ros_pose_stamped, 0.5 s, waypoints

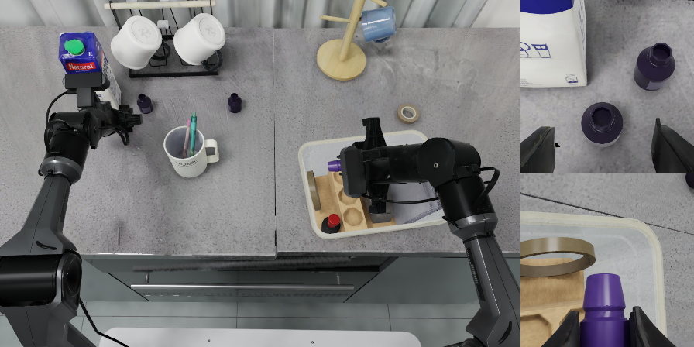R 342 -148 178, 36 45 -81, 88 12 46, 25. L 494 328 97, 64 6 -77, 9 -100 0, 51. Camera -3 8 849, 44 0 -90, 1 -100 1
right_pose: {position: {x: 0.3422, y: -0.1484, z: 0.1775}, orientation: {x: 0.591, y: 0.747, z: 0.305, w: 0.001}}
right_gripper: {position: 0.0249}
left_pose: {position: {x: 0.4938, y: 0.3280, z: 0.0970}, orientation: {x: -0.939, y: -0.044, z: -0.341, w: 0.014}}
left_gripper: {position: 0.0509}

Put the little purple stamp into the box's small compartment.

right_pose: {position: {x: 0.3368, y: -0.1565, z: 0.1055}, orientation: {x: 0.628, y: 0.746, z: 0.217, w: -0.048}}
right_gripper: {position: 0.0000}
left_pose: {position: {x: 0.4938, y: 0.3280, z: 0.0968}, orientation: {x: -0.939, y: -0.044, z: -0.341, w: 0.015}}
left_gripper: {position: 0.0502}
